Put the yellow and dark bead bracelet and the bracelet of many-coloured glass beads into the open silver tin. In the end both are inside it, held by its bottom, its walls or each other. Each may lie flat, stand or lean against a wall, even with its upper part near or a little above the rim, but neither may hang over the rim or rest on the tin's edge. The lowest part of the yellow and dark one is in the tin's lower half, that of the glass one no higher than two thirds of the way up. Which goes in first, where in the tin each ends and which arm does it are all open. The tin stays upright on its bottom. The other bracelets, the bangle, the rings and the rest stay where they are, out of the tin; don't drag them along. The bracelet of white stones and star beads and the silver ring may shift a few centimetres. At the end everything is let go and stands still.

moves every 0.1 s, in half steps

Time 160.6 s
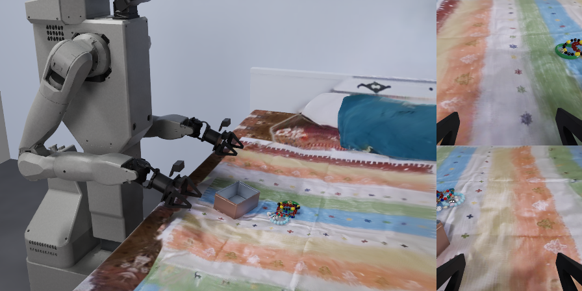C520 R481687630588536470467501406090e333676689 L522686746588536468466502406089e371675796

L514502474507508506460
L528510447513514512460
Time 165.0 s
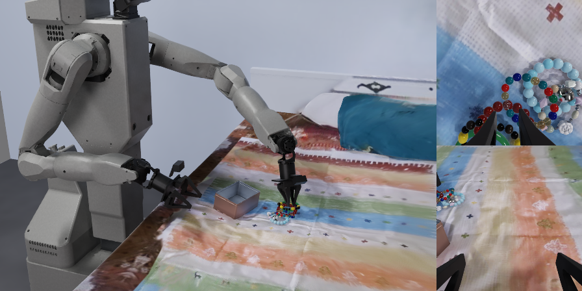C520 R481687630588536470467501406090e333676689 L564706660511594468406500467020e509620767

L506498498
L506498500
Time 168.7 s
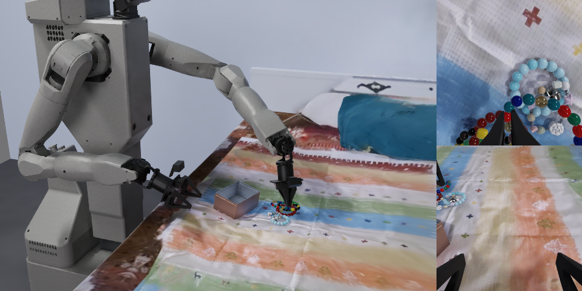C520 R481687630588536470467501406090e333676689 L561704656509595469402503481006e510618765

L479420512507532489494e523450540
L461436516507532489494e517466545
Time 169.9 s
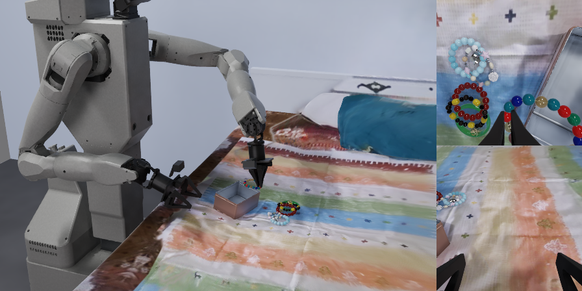C520 R481687630588536470467501406090e333676689 L536689666511596476408519535006e514608782

L457494516503518497494
L456516520504514501494
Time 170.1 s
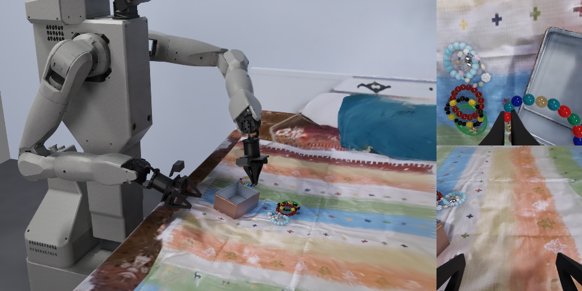C520 R481687630588536470467501406090e333676689 L532689667510597476410519540006e514608784

L469516515503510497494e493524515
L476508509501508497494e488532515
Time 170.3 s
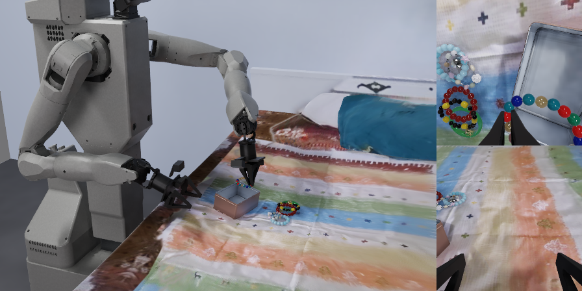C520 R481687630588536470467501406090e333676689 L529690669510597477413520545006e514609785

L479510508502506499494
L477518513503506501494
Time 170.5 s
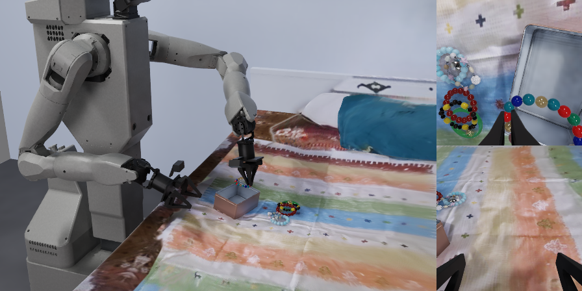C520 R481687630588536470467501406090e333676689 L527691669510597478414520546006e513611786

L486516507e491526510
L493514505e488534509
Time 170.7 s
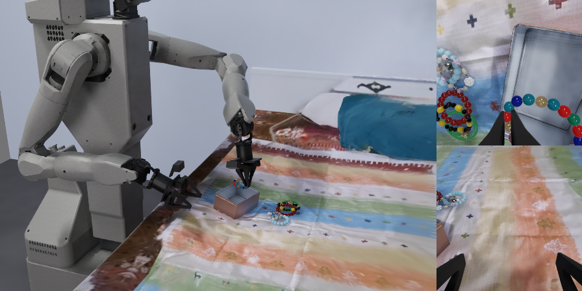C520 R481687630588536470467501406090e333676689 L526692670510597477414520547006e512613787

L495520504
L492522507
